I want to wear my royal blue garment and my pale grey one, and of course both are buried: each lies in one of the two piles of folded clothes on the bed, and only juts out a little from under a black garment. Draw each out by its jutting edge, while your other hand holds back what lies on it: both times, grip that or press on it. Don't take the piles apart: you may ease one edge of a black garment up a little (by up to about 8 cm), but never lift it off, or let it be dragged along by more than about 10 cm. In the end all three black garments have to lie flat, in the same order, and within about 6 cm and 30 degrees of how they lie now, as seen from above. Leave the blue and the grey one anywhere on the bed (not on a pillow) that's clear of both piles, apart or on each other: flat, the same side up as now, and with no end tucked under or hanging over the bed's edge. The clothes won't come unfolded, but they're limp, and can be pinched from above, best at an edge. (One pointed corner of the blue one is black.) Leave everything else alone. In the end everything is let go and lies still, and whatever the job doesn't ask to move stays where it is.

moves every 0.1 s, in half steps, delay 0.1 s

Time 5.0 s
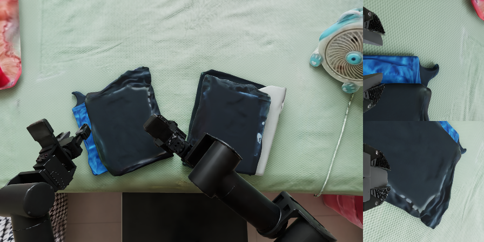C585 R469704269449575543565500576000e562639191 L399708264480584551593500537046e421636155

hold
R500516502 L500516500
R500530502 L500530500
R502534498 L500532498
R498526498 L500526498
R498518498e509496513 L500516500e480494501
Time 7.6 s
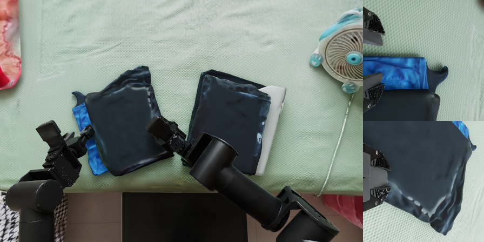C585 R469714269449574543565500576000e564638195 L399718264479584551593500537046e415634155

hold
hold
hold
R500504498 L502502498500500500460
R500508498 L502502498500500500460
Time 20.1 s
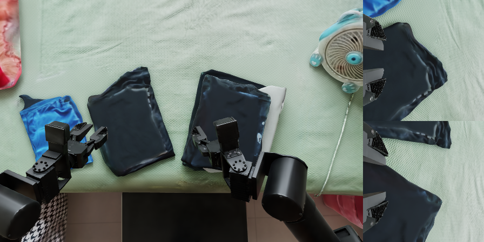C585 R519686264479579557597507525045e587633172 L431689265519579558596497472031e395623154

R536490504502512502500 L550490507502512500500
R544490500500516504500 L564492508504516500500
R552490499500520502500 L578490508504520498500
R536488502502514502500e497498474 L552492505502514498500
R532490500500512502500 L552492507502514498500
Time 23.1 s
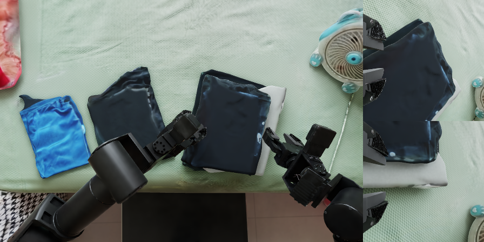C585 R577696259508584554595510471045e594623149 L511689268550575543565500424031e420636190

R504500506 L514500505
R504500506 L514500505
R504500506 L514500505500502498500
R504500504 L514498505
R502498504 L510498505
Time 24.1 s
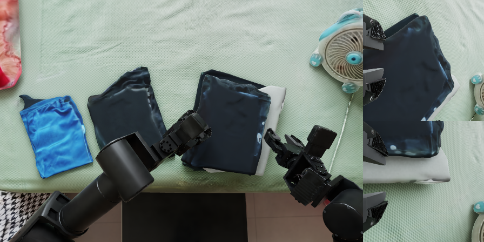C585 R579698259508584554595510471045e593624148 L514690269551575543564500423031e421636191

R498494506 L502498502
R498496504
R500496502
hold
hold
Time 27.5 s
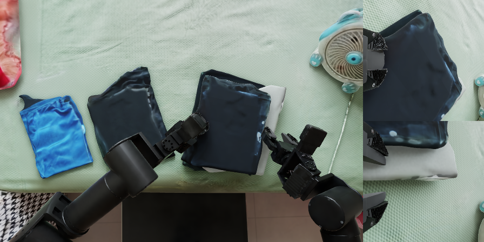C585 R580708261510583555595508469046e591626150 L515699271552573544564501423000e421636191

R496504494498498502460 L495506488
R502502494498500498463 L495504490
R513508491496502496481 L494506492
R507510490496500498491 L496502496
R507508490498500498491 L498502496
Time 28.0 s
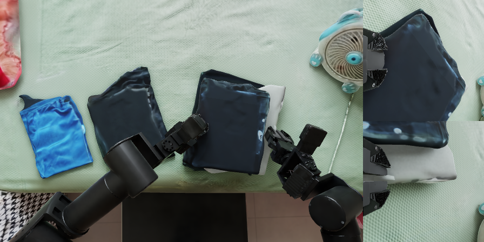C585 R579707261509583555595510470010e591626150 L515699270552574543564501423000e421636191

R505508490498500498491 L498502496
R505508490 L498504496
R505508490 L498504496
R504508492 L498502496
R502506492 L498502498
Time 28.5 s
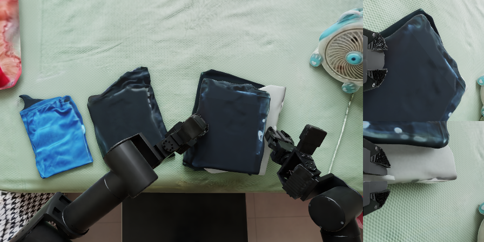C585 R579707261509583555595509470010e591626150 L515700269552574543564501423000e421636191

R502506494
R502506494
R502506494
R502506494
R502506494
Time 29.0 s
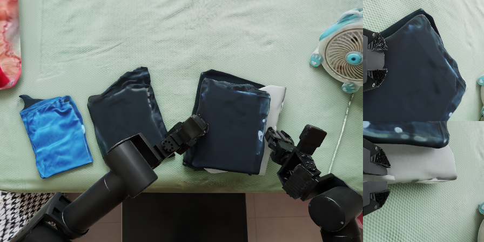C585 R579707261509583555595509470010e591626150 L515700269551574543564501423000e421636191

R502506494
R502506494
R502506494
R502506494
R502506494 L500504500
R502506494 L500510500
R502506494 L500510500
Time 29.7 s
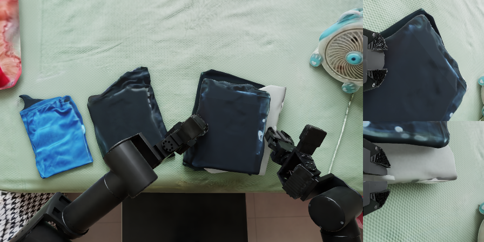C585 R579707261509583555595509470010e591626150 L514700269552574543564500423000e421636191

R502506494 L500506498
R502506494
R502506494
R502506494
R502506494
R502506494
R502506494
R502506494
R502506494
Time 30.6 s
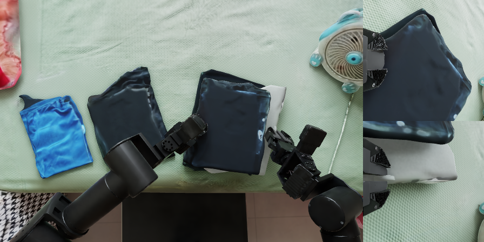C585 R579707261509583555595509470010e591626150 L514701269551574543564501423000e421636190

R502506494
R502504494
R502504494
R502506494
R502506494 L500504500
R502504494 L500508500
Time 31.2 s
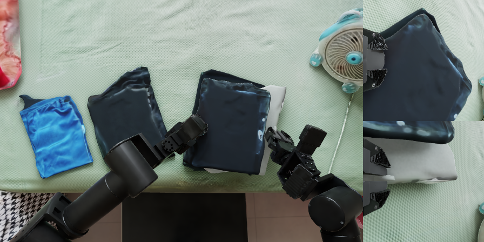C585 R579707261509583555595509470010e591626150 L514701269551574543564501423000e421636190

R502504494 L500506500
R502506494
R502506494
R502504494
R502504494
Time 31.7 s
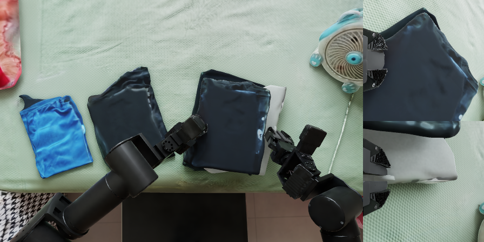C585 R579707261509583555595509470010e591626150 L514702269551574543564501423000e421636190

R502506494
R502506494
R502504494
R502504494
R502506494
R502506494
R502504494
R502504494
R502506494
R502504494 L500504500
R502504494 L500510500
R502504494 L500508500
R502504494 L500504498
R502504494
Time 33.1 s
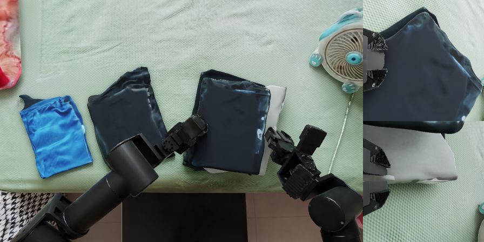C585 R579707261509583555595509470010e591626150 L514703269552574543564500423000e422636190

R502504494
R502504496
R502504496
R502504494
R502504494
R502504496
R502504496
R502504496
R502504496
R502504496
R502504496
R502504496 L500504500
R502504496 L500506500
R510504495 L498506500
R518502493 L498506498
R533502490 L498506498
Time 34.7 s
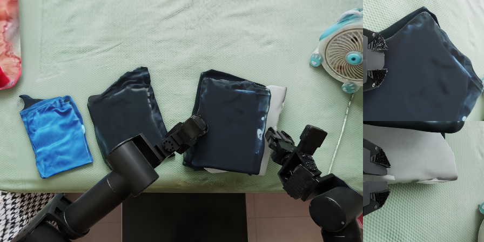C585 R580707260509583555595510470010e592625149 L515703269552574543564500423000e422636190

R547502489 L496508498
R553502489 L494510500
R549502489 L494510500
R539502490 L492508500
R526502493 L492506502
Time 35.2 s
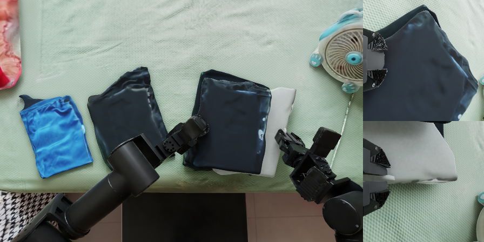C585 R589707258509583555595509470010e596622148 L515704269552574543563500423000e422636190

R522502497 L492506502
R520502497 L492506502
R520500497 L492506502
R516498499 L492506502
R514498501 L492506502
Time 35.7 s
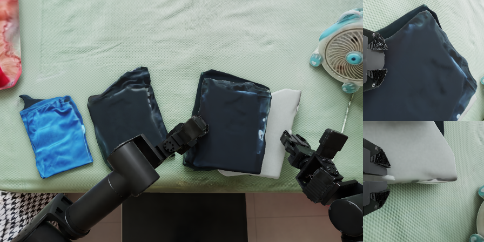C585 R593707257509584554595509470010e597621147 L515704269552574543563500423000e422636190

R514498501 L492506502
R516498501 L492506502e493496510
R512498501 L492506502e491496510
R508498502 L492506504
R504498502 L492504504
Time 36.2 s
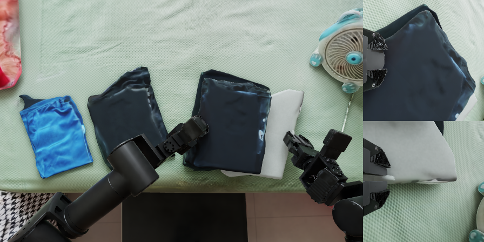C585 R595707257509584554595509470010e598620147 L516705269552574543563500423000e421636191

R502498504 L492504504
R502496504 L492504504
R502496504 L492504504
R502496504 L492504504
R502496504 L490504503
R502498504 L490504503
R502498502 L492504504
L492504504
L490504503
L490504503
L492504504
R516498499 L492504504
R534500498 L490506503
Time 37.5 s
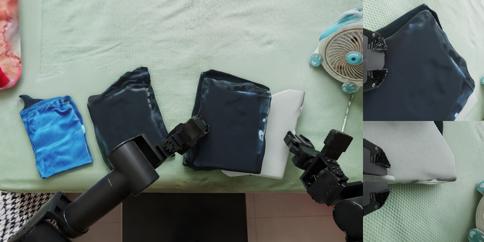C585 R596707257509583555595509470010e599619147 L516705269552574543563500423000e421636191

R560502493498500498492 L490506503
R573506488 L490508503
R551506489 L490508503
R551506489498500496492 L490508503
R561506489498496496492 L490508503
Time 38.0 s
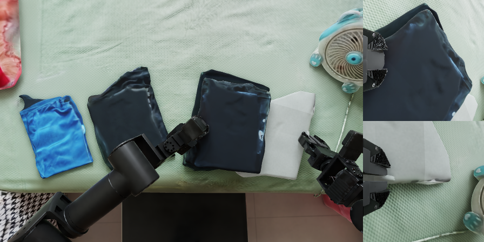C585 R610707256509583555595508471010e603615148 L516705269553574543563500423000e421636191

R553506489 L490506503
R549510491 L490508503
R551512491498498498492 L490508505
R551510491 L490508505
R535512492 L490504505
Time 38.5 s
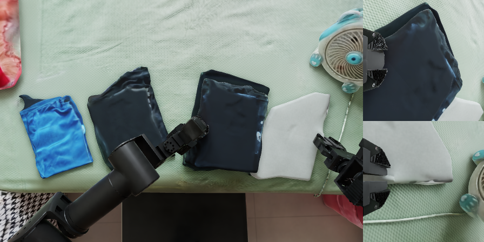C585 R624709255512583554596504472009e607612149 L516706268552574542563500423000e421636191

R529516492 L490504505
R528514494e498506508 L490504507
R520512497 L490504507
R510508499 L492502506
R508508498 L492502506
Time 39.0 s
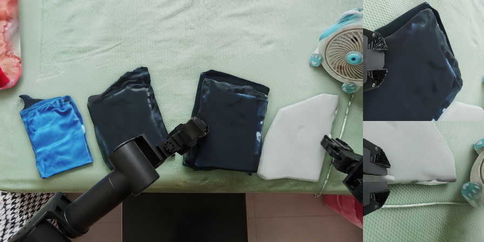C585 R631711254512583554596504473009e608612151 L516707268552574542563499423000e421636191

R508510496498500500492 L490502505
R508512494 L492502506
R506514492 L492502506
R507516490 L492502506
R507516490 L492502506
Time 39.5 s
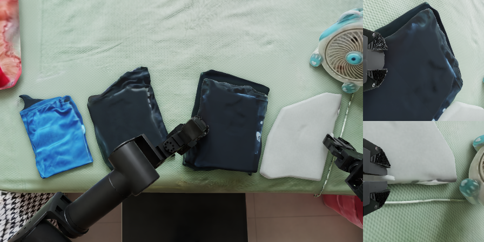C585 R633712255512583555596504473009e608612152 L516707268552574542563500423000e421636191

R507518488 L492502506e493496510
R505516486 L492502506e491496510
R501516484 L492502506
R501514482 L494502506
R501514482 L494502506
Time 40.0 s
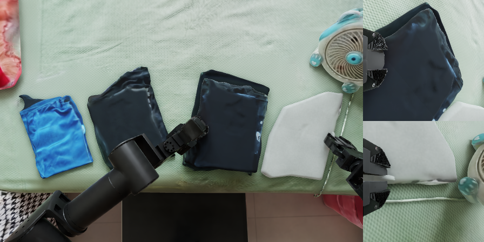C585 R634712256512583555596505473009e608613153 L515707268552574542563500422000e421635192

R501514482 L494502506
R501514482 L494500506
R501514482 L494500506
R501514482 L494500506
R501514482 L494500506
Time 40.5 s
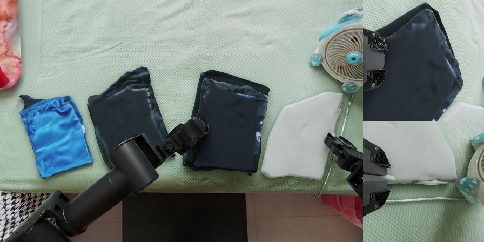C585 R634712256512583555596505473009e608612152 L515707269552574542563500422000e421635192

R501514482 L494500506
R501514482 L494500506
R501514482 L494500506
R501514482 L494500506
R501514482 L494500506
R501500484 L494500506
R501486486 L494500506
R497490490 L494502504
R494496498 L494500506
R494502498 L494500506
R494502498 L494500504
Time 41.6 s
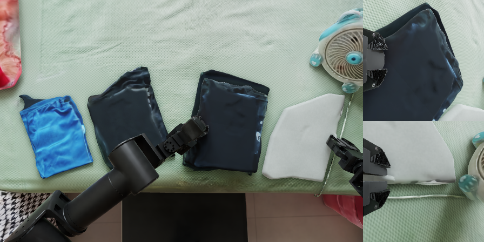C585 R634710254512584553596504472009e609611152 L515707269552574542563500423000e421635192

R494502498 L494502504
R494502498 L494500506
R494502498 L494500504
R496502500 L494500504
L494500504
L494500504
L494500504
L494500504
L494500504
L494500504
L494500504
L494500504
L494500504
L494500504
L494500504
L494500504
L496500504
L496500504
L494500504
L494500504
L496500504
L496500504
L496500504
L496500504
L496500504
L496500504
L496500504
R500494500500498498540 L494480504500498500540
R500486500500498498540 L494460504500498500540
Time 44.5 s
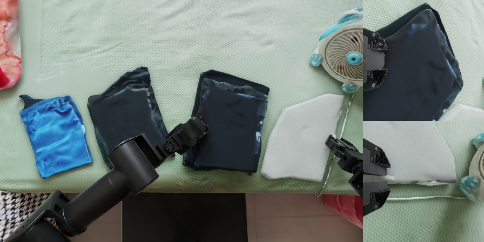C585 R634710254512584553596504473015e609611151 L514706269551575543564500423007e420635192

R500470496500500500540 L502442504500500498540
R498460494500500500525 L512430505502500496533
R501446488500500498513 L502432502504500496521
R499436482500500500505 L496440494504500494512
R500432468 L481438477
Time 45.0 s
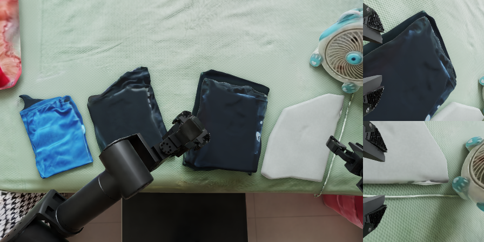C585 R634697251512584553596504473058e610606146 L511694266550576542564501423058e416634190

R500432456 L472428462
R500456462 L480444473
R501478478 L491468485
R499490486 L496480492
R497492488 L500482494
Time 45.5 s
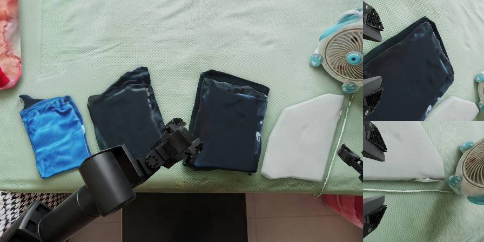C585 R634689245512584553596504473058e610601139 L505687260550575542564500423058e411633186

R497494490 L502482496
R497496490 L502482496
R497494490 L502482498
R497494488 L500482496
R496496492 L504482500
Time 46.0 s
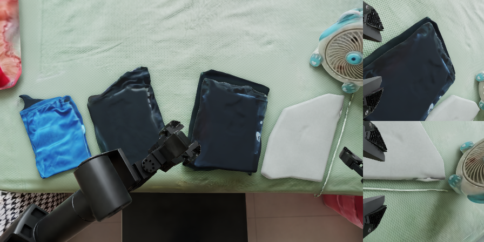C585 R634687243512584554596504473058e609600137 L503687258550575542564500423058e409633184

R498500496 L508484502
L510484505
L510484505
L510484505
L510484505
L508488504
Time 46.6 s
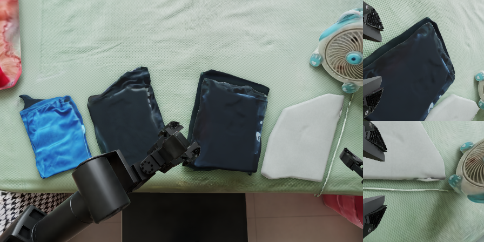C585 R634687243512584553596504473058e609599136 L504686257551575543564500423058e409633184

L504492504
L502494502
L502496502
hold
hold
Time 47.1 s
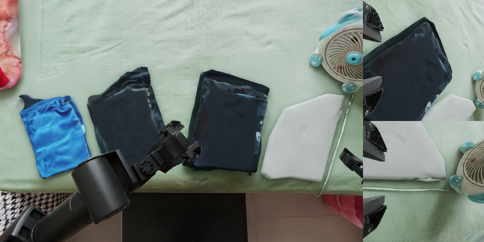C585 R634687243512584553596504473058e609599136 L504684258552574543564500423058e409633184

hold
hold
hold
hold
hold
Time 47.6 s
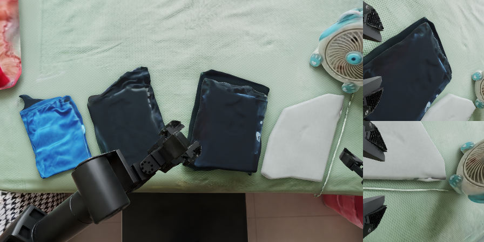C585 R634687243512584553596504473058e609599136 L504684258552574543564500423058e409633184

hold
hold
hold
hold
hold
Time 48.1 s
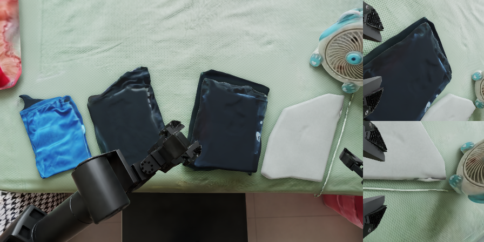C585 R634687243512584553596504473058e609599136 L504684258552574543564500423058e409633184

done
